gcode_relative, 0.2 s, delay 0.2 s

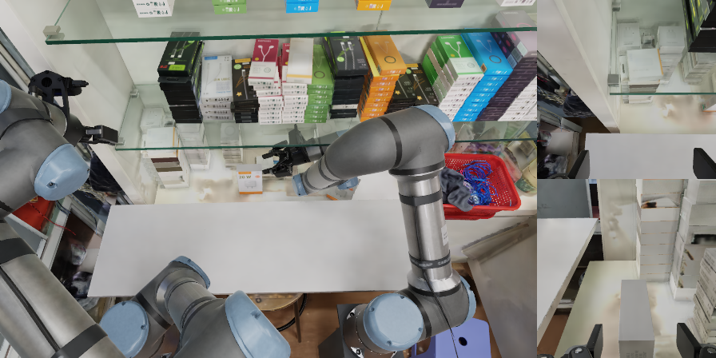R 562 -22 183, 0 91 -41, 100 0 0, 65. L 370 368 559, 48 2 -87, 1 -100 -2, 88. Camera -114 -28 1127, 54 -1 -84, -3 -100 -1

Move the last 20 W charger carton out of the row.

T1 G91 G1 X-0.3 Y8.1 Z-9.7 A-0.9 B-0.2 C-0.3 S65.5
